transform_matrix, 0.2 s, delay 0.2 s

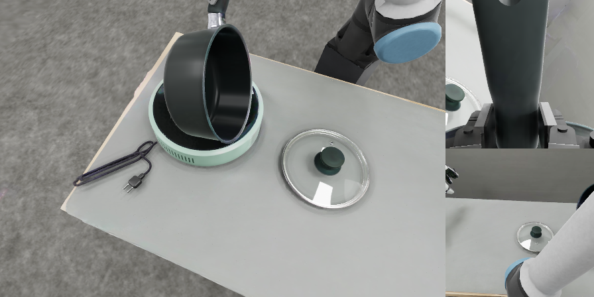R 482 -104 314, -6 96 -28, 79 22 57, 28. Camera 740 207 562, -31 -34 -89, -75 66 0
matrix: -0.612 0.788 -0.060 0.482 0.189 0.219 0.957 -0.104 0.768 0.575 -0.283 0.314; gripper: 0.028

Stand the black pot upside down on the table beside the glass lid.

matrix: -0.888 0.448 -0.102 0.449 0.074 0.359 0.931 -0.064 0.453 0.819 -0.352 0.311; gripper: 0.000
